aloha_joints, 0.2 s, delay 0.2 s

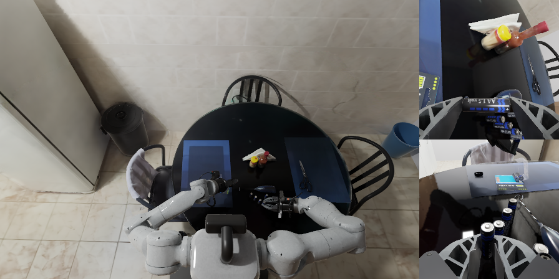R joints -29 -16 -24 -79 62 -43 48, 315 -251 42, 19 89 -41, 98 -20 0, 13. L joints 62 -54 -34 -114 -110 17 41, 405 -71 119, 46 -67 -59, -13 -70 70, 50. Camera -139 45 1331, 56 1 -83, 2 -100 0
[1.082, -0.936, -0.598, -1.990, -1.913, 0.305, 0.718, 0.63, -0.498, -0.279, -0.427, -1.387, 1.077, -0.745, 0.844, 0.16]

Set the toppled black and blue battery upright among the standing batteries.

[1.083, -0.936, -0.598, -1.990, -1.913, 0.305, 0.718, 0.57, -0.509, -0.291, -0.430, -1.366, 1.083, -0.761, 0.844, 0.00]
